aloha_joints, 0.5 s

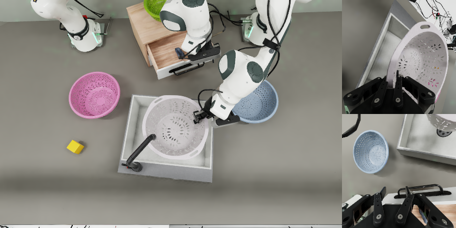R joints 64 31 2 -92 4 135 56, 292 163 204, 3 24 -97, 14 -96 -23, 65. L joints -31 23 -2 -113 -38 155 -21, 567 112 168, 16 -44 -88, 29 -83 47, 15. Camera 843 23 1026, -34 -3 -94, 1 100 -4
[-0.549, 0.403, -0.043, -1.976, -0.656, 2.700, -0.371, 0.17, 1.111, 0.533, 0.032, -1.599, 0.073, 2.360, 0.970, 0.73]

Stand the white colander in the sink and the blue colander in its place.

[-0.584, 0.492, -0.070, -1.964, -0.654, 2.801, -0.410, 0.00, 1.121, 0.345, 0.065, -1.764, 0.024, 2.215, 0.845, 0.73]
